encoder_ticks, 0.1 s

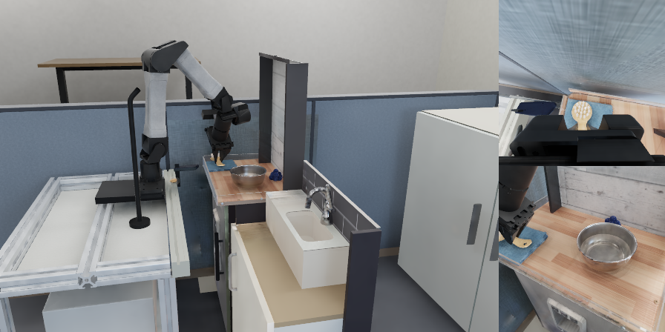R joints 21 95 49 -36 -37 -76, 236 162 27, -11 59 -80, 99 17 -1, 16. Camera 60 -1279 486, 19 93 -32, 98 -20 0
2286,3130,2607,1638,1632,1182,16

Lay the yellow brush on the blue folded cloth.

2286,3130,2606,1638,1631,1181,42
